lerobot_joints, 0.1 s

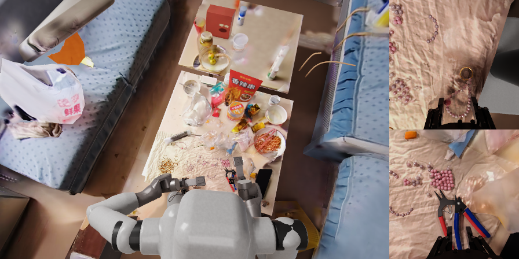R joints -30 7 -10 -108 10 56 -12, 249 -191 62, 34 2 -94, 8 -100 0, 23. L joints -15 41 74 -99 -2 43 -23, 207 73 33, 4 -33 -94, -99 -12 0, 48. Camera 61 29 1389, 34 1 -94, -1 -100 -1
{"right_j1.pos": -30.2, "right_j2.pos": 7.4, "right_j3.pos": -10.2, "right_j4.pos": -108.1, "right_j5.pos": 9.7, "right_j6.pos": 55.7, "right_j7.pos": -11.7, "right_grip.pos": 33, "left_j1.pos": -14.7, "left_j2.pos": 40.6, "left_j3.pos": 74.3, "left_j4.pos": -99.1, "left_j5.pos": -2.1, "left_j6.pos": 42.5, "left_j7.pos": -23.2, "left_grip.pos": 68}

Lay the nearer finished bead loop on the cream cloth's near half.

{"right_j1.pos": -29.8, "right_j2.pos": 9.0, "right_j3.pos": -11.2, "right_j4.pos": -108.0, "right_j5.pos": 12.7, "right_j6.pos": 55.5, "right_j7.pos": -13.9, "right_grip.pos": 31, "left_j1.pos": -14.5, "left_j2.pos": 40.1, "left_j3.pos": 74.6, "left_j4.pos": -97.7, "left_j5.pos": -1.9, "left_j6.pos": 41.7, "left_j7.pos": -23.0, "left_grip.pos": 49}
